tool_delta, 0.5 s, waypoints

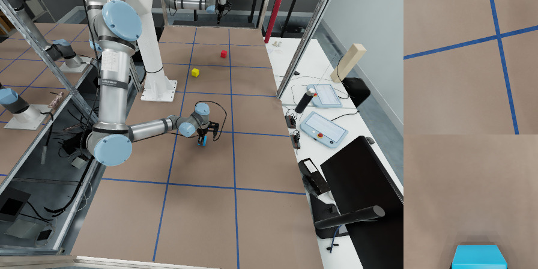R 3 973 627, 0 100 1, -21 1 -98, 51. L 181 793 1974, -6 98 17, -26 15 -95, 88. Camera 1006, 0 82 57, 100 0 0

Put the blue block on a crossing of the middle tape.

R500501463500500500460
